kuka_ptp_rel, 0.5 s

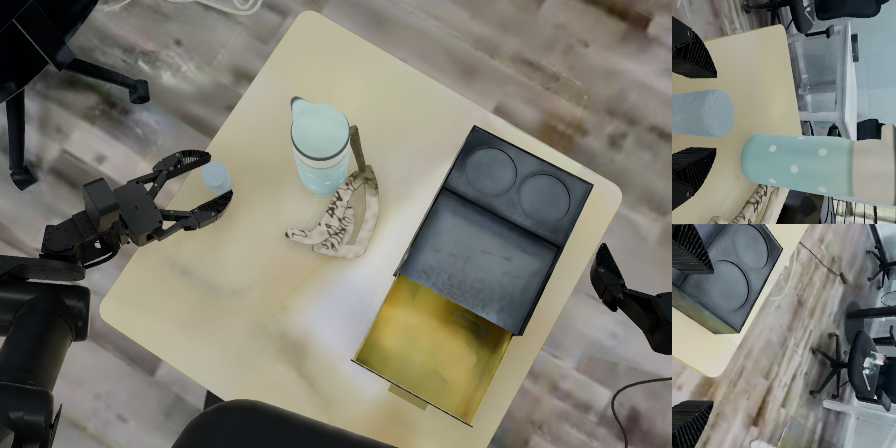R joints 32 -13 -22 -129 -6 39 30, 364 -341 180, 77 20 -61, 25 -97 0, 105. L joints 0 19 3 -37 7 -44 -55, 366 251 40, 66 -69 -31, -72 -69 0, 63. Camera 161 18 961, 18 4 -98, 21 -98 0

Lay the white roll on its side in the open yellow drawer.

L: GRIP(0.0)
